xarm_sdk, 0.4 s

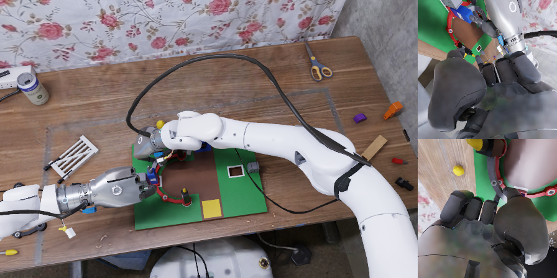R 541 128 74, 10 -29 -95, -63 -76 16, 10, tips -63 -155 222, -61 -174 224, -24 -140 128, -9 -151 127, 10 -155 115. L 410 161 199, 44 -24 -87, 25 -89 37, 31, tips -68 153 208, -66 192 209, -31 151 116, -11 156 108, 6 158 101. Camera 112 38 1037, 45 -8 -89, -17 -98 0
right.set_servo_cartesian([541.4, 128.1, 74.1, 170.4, -15.1, -37.5])
right.set_gripper_position(90)
right.move_thumb(-62.7, -154.9, 221.8)
right.move_index(-60.9, -174.2, 224.3)
right.move_middle(-23.8, -140.1, 127.6)
right.move_ring(-8.9, -151.2, 126.9)
right.move_little(10.0, -154.8, 115.2)
left.set_servo_cartesian([410.3, 161.3, 199.1, 156.8, -19.3, 23.8])
left.set_gripper_position(275)
left.move_thumb(-67.7, 152.6, 208.0)
left.move_index(-66.4, 192.0, 208.6)
left.move_middle(-30.5, 151.2, 115.5)
left.move_ring(-10.7, 155.9, 108.2)
left.move_little(5.9, 158.2, 101.2)

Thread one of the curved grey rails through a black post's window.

right.set_servo_cartesian([533.4, 133.6, 73.7, 170.3, -15.2, -29.6])
right.set_gripper_position(0)
right.move_thumb(-62.9, -154.6, 221.9)
left.set_servo_cartesian([410.1, 161.5, 198.9, 156.9, -19.3, 23.8])
left.set_gripper_position(291)
left.move_thumb(-67.3, 153.4, 207.8)
left.move_index(-66.4, 191.9, 208.5)
left.move_ring(-10.8, 155.9, 108.1)
left.move_little(5.9, 158.3, 101.1)
